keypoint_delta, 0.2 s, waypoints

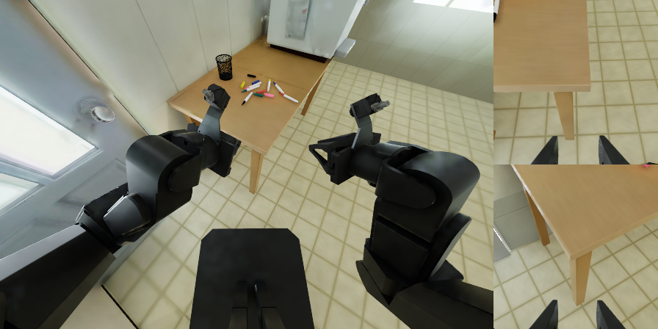R 166 258 195, -38 56 74, 89 0 46, 24. L -32 255 207, 44 58 69, 84 0 -54, 25. Base. Camera 470, 0 87 50, 100 0 0

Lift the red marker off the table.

R500500500496500498504500502 L500500500496500503504500498 B505492506
